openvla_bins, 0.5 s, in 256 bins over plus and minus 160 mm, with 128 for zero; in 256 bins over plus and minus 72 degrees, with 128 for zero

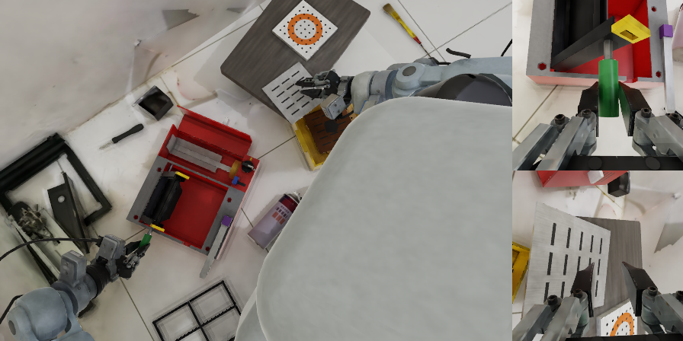R 114 -208 1030, -72 -15 68, -50 -56 -66, 28. L -274 181 1001, 39 -27 88, 90 32 -30, 19. Camera 1200, 0 -20 -98

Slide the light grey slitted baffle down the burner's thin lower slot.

153 171 130 129 97 130 69 128 128 128 128 128 128 0
